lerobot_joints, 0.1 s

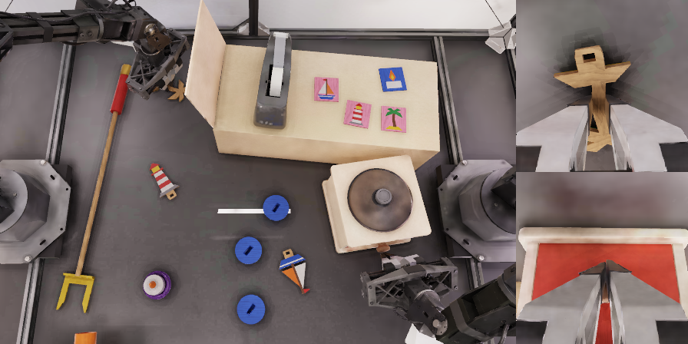R joints 46 6 42 -29 67 -36, -95 -239 66, 53 9 -84, -17 99 0, 0. L joints 47 21 20 1 50 -101, 287 196 14, 0 0 -100, 84 -54 0, 8. Camera -161 4 795, 30 -1 -95, 0 -100 1
{"right_j1.pos": 45.5, "right_j2.pos": 5.9, "right_j3.pos": 42.3, "right_j4.pos": -29.3, "right_j5.pos": 66.5, "right_j6.pos": -36.1, "right_grip.pos": 0, "left_j1.pos": 46.8, "left_j2.pos": 21.0, "left_j3.pos": 19.7, "left_j4.pos": 0.9, "left_j5.pos": 49.7, "left_j6.pos": -101.0, "left_grip.pos": 13}

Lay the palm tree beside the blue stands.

{"right_j1.pos": 48.3, "right_j2.pos": 2.3, "right_j3.pos": 37.1, "right_j4.pos": -25.7, "right_j5.pos": 73.1, "right_j6.pos": -34.1, "right_grip.pos": 0, "left_j1.pos": 42.9, "left_j2.pos": 12.9, "left_j3.pos": 24.6, "left_j4.pos": 1.7, "left_j5.pos": 52.6, "left_j6.pos": -94.9, "left_grip.pos": 0}
